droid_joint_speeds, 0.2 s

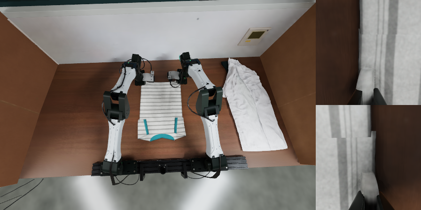R joints 9 154 138 -61 -10 -78, 550 -133 20, 18 20 -96, 98 -5 18, 11. L joints -12 155 138 -59 9 81, 554 112 20, 21 -23 -95, -97 3 -22, 12. Camera 62 26 804, 37 -1 -93, -4 -100 -1

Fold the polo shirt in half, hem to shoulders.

[0.00, 0.00, 0.00, 0.00, 0.00, 0.00, 1.00, -0.01, -0.02, -0.04, 0.03, 0.00, -0.01, 1.00]
